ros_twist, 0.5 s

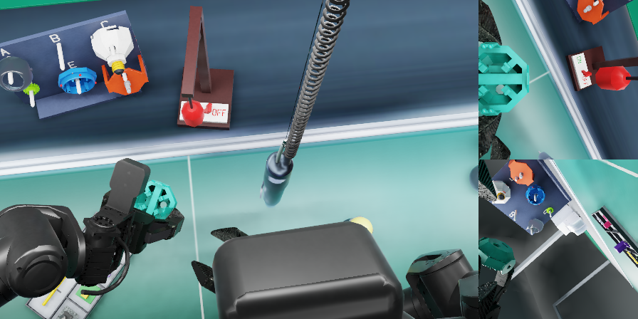R 229 121 159, 59 81 7, -64 41 65, 95. L 300 184 220, 46 -25 -86, -48 -88 0, 80. Camera 69 50 1217, 29 -3 -96, -11 -99 0

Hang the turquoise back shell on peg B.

right_twist: {linear: {x: 0.000, y: -0.001, z: -0.002}, angular: {x: 0.80, y: 1.08, z: 0.11}}
right_gripper: {position: 0.094}
left_twist: {linear: {x: 0.097, y: 0.072, z: 0.015}, angular: {x: -0.07, y: -0.39, z: 0.23}}
left_gripper: {position: 0.067}
